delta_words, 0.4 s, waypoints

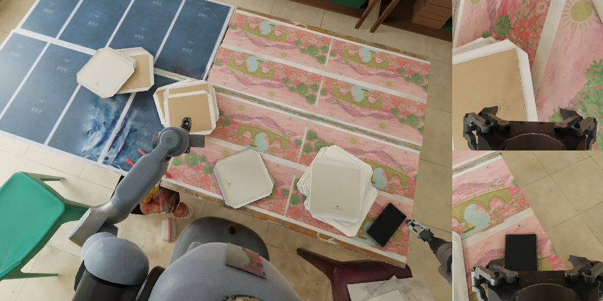R 687 868 -35, 30 91 30, 71 0 -70, 102. L -147 956 359, 3 90 43, -6 43 -90, 101. Camera 994, 1 96 29, 100 -1 0

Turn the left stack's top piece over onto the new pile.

R right 0 open 1 L right 1 up 13 near 2 tipaway 28 tipright 2 close 1
